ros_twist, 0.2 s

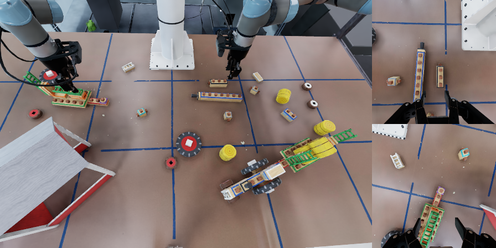R 335 -418 142, 0 1 -100, 98 21 1, 87. L 265 280 124, 0 0 -100, -100 1 0, 55. Camera 803 5 700, -42 7 -90, 6 100 5

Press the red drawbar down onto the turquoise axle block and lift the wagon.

right_twist: {linear: {x: -0.032, y: -0.216, z: -0.064}, angular: {x: -0.01, y: 0.00, z: -0.63}}
right_gripper: {position: 0.087}
left_twist: {linear: {x: 0.026, y: 0.036, z: 0.059}, angular: {x: 0.00, y: 0.00, z: 0.00}}
left_gripper: {position: 0.056}
